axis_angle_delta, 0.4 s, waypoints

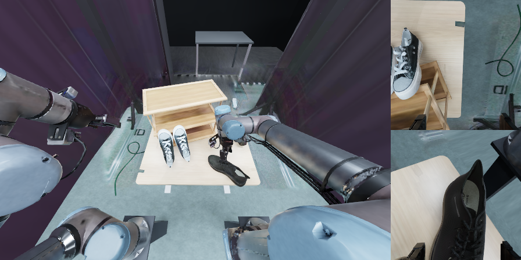R 366 -189 129, -38 -22 -90, -82 52 22, 87. L 372 365 414, 45 0 -89, -1 100 0, 88. Camera 80 8 763, 62 0 -79, 1 -100 0

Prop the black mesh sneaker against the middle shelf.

right position: -2.0 0.0 1.4; rotation: -0.84 -0.48 0.24 15.1; gripper: 8.7
